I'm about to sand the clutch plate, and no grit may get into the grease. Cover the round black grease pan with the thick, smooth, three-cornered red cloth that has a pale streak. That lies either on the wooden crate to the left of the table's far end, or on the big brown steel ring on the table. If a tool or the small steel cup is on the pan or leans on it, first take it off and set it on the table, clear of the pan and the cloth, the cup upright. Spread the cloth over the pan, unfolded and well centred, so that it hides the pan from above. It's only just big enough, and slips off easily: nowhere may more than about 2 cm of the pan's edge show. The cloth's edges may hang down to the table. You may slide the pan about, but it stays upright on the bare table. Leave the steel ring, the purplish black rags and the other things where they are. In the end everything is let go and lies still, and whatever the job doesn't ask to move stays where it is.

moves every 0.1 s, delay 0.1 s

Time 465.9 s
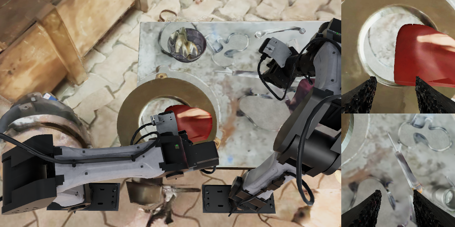C569 R568671350460584537560494579045 L492682300492583554598495521056

R493472493511511515500
R493473495510509513500
R492476495509508512500
R493478492509509511500
R494478492509508510500
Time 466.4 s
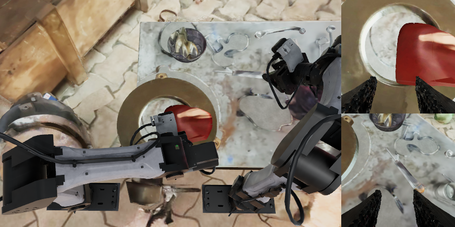C569 R568666348454575548571498571045 L492682300492584554598496521056

R494480495507505507500
R495481496507505507500
R495482495507505507500
R495481493507506508500
R495481494507505506500
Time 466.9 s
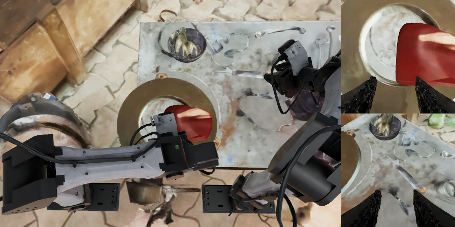C569 R569662346452568556577502564045 L492682300492584554598496521056

R495483496506503504500
R494487497505502503500
R495489497504501502500
R495490497504501501500
R495489497504501501500
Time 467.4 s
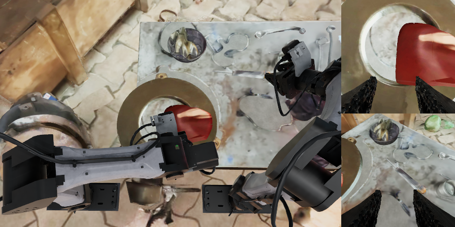C569 R568661345451565558578503562045 L492683300492584554598496521056

R496490498503500501500
R498494499
hold
hold
hold
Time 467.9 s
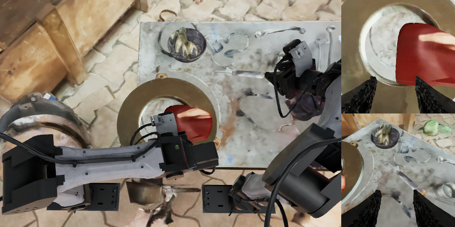C569 R567658345451562561578501562045 L492683300492584554598496521056

hold
L500509509502498500496
L499519517504497500500
L500528524506496500492
L502529528507495499494
L506523528508496498500
